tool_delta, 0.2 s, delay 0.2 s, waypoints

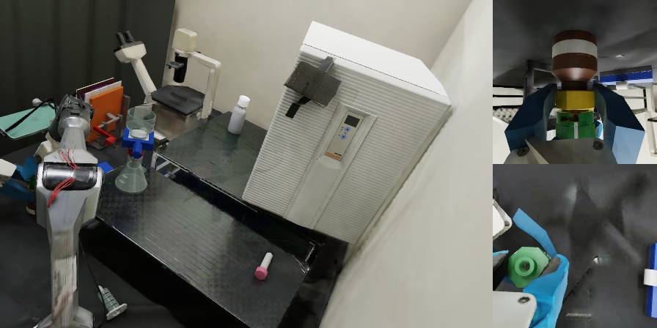R -381 655 769, -43 87 24, 52 2 85, 44. L -386 712 767, 83 50 24, -28 0 96, 45. Camera 786, 15 51 85, 96 -29 0

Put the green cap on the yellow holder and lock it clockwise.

R497500506500501499456 L499501499500500500455
